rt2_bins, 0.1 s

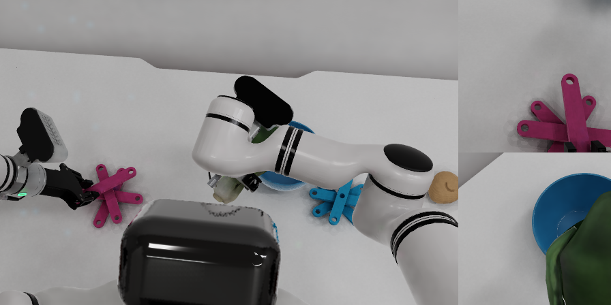R 365 -10 147, 28 -3 -96, -58 -80 -14, 44. L 342 270 77, 29 -40 -87, -81 -59 0, 21. Camera -74 -33 1055, 47 4 -88, 9 -100 0

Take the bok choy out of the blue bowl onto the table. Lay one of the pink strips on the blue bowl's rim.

0 122 132 121 136 133 117 163 128 128 128 128 128 128 218
